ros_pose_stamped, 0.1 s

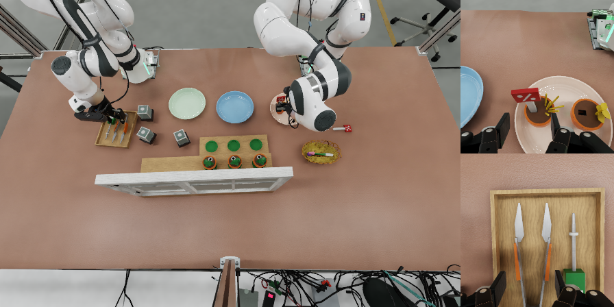R 340 -561 66, 8 -1 -100, -9 -100 0, 62. L 300 270 140, -66 -9 -74, -10 99 -3, 54. Camera 823 26 935, -33 -2 -94, 0 100 -2
right_pose: {position: {x: 0.3399, y: -0.5613, z: 0.0656}, orientation: {x: 0.998, y: -0.044, z: 0.039, w: 0.002}}
right_gripper: {position: 0.0621}
left_pose: {position: {x: 0.2997, y: 0.2700, z: 0.1399}, orientation: {x: 0.040, y: -0.932, z: 0.032, w: 0.358}}
left_gripper: {position: 0.0539}

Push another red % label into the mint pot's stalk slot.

right_pose: {position: {x: 0.3400, y: -0.5613, z: 0.0657}, orientation: {x: 0.998, y: -0.044, z: 0.039, w: 0.002}}
left_pose: {position: {x: 0.3032, y: 0.2917, z: 0.1460}, orientation: {x: -0.039, y: -0.945, z: 0.073, w: 0.317}}
left_gripper: {position: 0.0541}
